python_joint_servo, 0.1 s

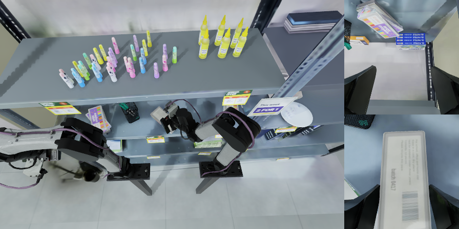R joints 44 90 23 42 0 0, 268 33 54, 64 63 -43, 70 -71 0, 77. L joints 91 93 89 -86 27 -89, 102 515 228, 46 1 -89, -2 100 0, 87. Camera -199 15 880, 52 -1 -85, -3 -100 -1
right.servo_j([0.775, 1.576, 0.397, 0.736, -0.004, 0.001])
right.gripper.move(0.077)
left.servo_j([1.594, 1.625, 1.557, -1.509, 0.479, -1.561])
left.gripper.move(0.087)

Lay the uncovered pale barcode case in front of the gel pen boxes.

right.servo_j([0.773, 1.663, 0.378, 0.826, -0.009, -0.001])
right.gripper.move(0.062)
